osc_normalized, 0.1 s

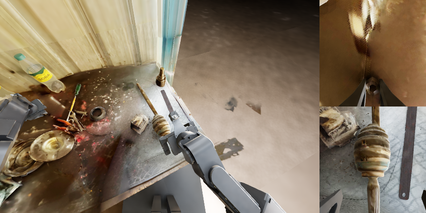R 345 -30 125, 49 26 -83, 46 -89 0, 99. L 500 696 13, 22 25 -94, 75 -66 0, 16. Base. Camera 218 30 572, 50 -1 -87, -1 -100 0

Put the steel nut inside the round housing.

[0.000, 0.000, 0.000, 0.000, 0.000, 0.000, -0.99, -0.032, -0.045, -0.008, -0.018, 0.028, -0.010, 1.00, 0.000, 0.000, 0.000]
